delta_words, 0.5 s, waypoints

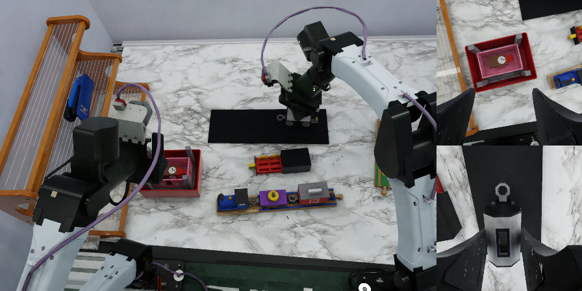R 124 780 543, -46 88 7, 14 0 99, 40. L -227 644 349, 21 64 74, 96 -1 -26, 70. Camera 865, -10 86 50, 99 12 0

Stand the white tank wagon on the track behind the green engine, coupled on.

R right 123 up 68 near 68 tipnear 1 cw 44 tipright 5 close 40 L right 0 tipaway 0 open 1
